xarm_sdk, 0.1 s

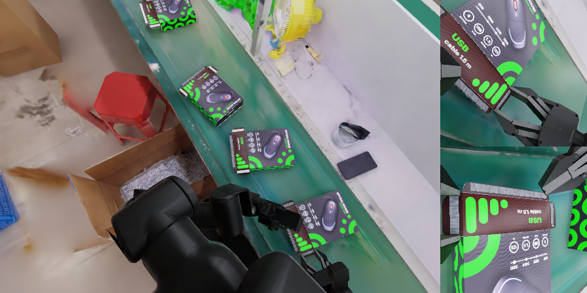R 237 -166 56, 25 60 -76, 91 -41 -2, 46. L 247 -28 98, 28 -66 -69, -93 -38 -1, 0. Camera 93 144 920, 20 22 -95, 74 -67 0
right.set_servo_cartesian([237.4, -165.7, 55.7, -178.2, -40.1, 64.8])
right.set_gripper_position(369)
left.set_servo_cartesian([247.2, -28.1, 98.3, -179.3, -46.1, -68.3])
left.set_gripper_position(0)

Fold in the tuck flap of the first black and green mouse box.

right.set_servo_cartesian([235.2, -164.9, 56.9, -177.3, -40.4, 62.2])
right.set_gripper_position(283)
left.set_servo_cartesian([247.2, -30.2, 96.4, -179.6, -46.2, -68.1])
